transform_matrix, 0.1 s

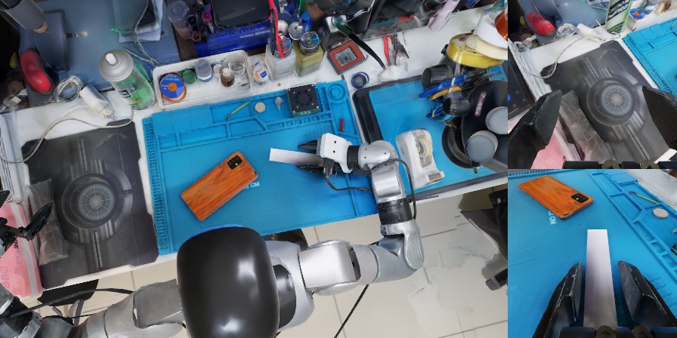R 223 -176 16, 32 82 -47, 93 -37 -1, 37. L 231 350 151, 69 -41 -60, -48 -88 5, 82. Camera 56 -35 850, 19 -4 -98, -23 -97 -1
right matrix: 0.178 0.931 0.320 0.223 0.433 -0.366 0.824 -0.176 0.883 -0.008 -0.469 0.016; gripper: 0.037
left matrix: 0.547 -0.476 0.688 0.231 -0.253 -0.878 -0.407 0.350 0.798 0.049 -0.601 0.151; gripper: 0.082

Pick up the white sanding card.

right matrix: 0.185 0.933 0.309 0.222 0.439 -0.360 0.823 -0.177 0.879 -0.016 -0.476 0.008; gripper: 0.036
left matrix: 0.547 -0.477 0.688 0.231 -0.253 -0.878 -0.407 0.350 0.798 0.049 -0.601 0.151
